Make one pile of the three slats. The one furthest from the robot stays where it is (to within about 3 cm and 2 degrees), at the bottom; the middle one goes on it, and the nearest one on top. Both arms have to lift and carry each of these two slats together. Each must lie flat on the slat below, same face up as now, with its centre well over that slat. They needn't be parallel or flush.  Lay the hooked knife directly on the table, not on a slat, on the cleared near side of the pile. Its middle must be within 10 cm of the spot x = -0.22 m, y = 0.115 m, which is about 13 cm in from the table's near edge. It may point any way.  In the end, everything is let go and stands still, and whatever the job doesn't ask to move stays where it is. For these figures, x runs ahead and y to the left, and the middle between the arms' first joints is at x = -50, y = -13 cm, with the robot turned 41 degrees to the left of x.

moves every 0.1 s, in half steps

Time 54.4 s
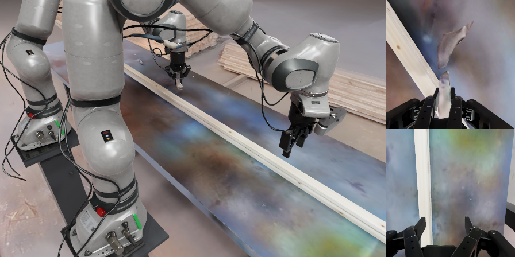C535 R576639417500600500425500434074e474516391 L476662583498600502599502516024e389534530

L483488413494498499490
L485486415
L487486413495498494490
L487486401497498494490
L489486417497498494490
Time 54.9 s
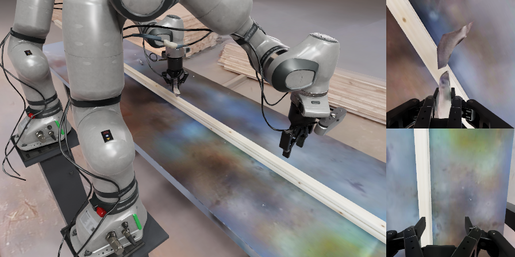C535 R576639417500600500425500434074e474516391 L474663567498600501599502516024e387529524

L489484413
L489484413
L488484403
L491484420
L491484416
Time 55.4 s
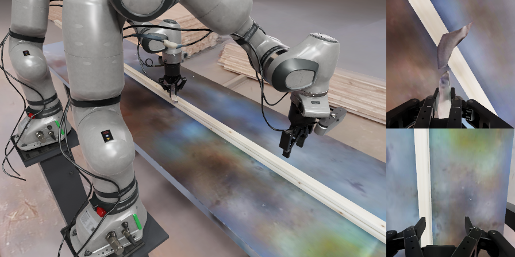C535 R576639417500600500425500434074e474516391 L471664552498600501599502516024e385525518

L493484414
L492486404
L494484422
L493484418
L493484416
